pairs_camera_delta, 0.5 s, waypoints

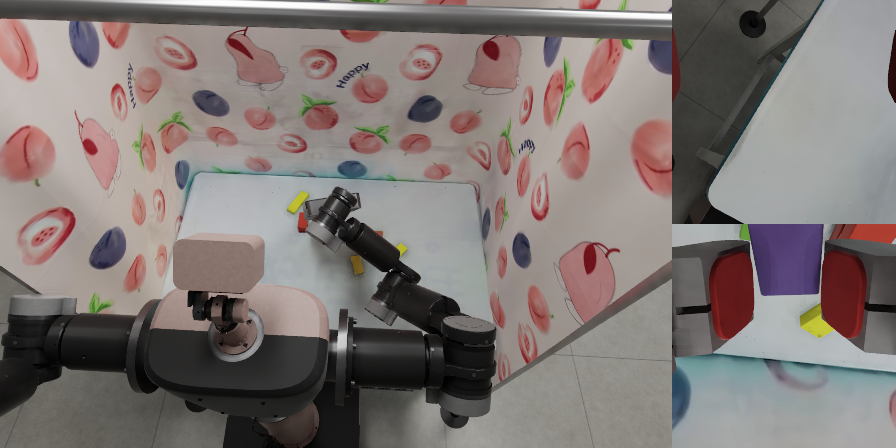R -45 -35 1363, -16 6 99, -98 14 -16, 28. L -625 28 1007, 8 -6 99, 83 -55 -10, 105. Camera 1231, 0 -53 -85

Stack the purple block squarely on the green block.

R: position x=+4 y=+8 z=+45 rotation rx=+2.3 ry=+10.2 rz=+14.6 grip=-1 | L: grip=+1
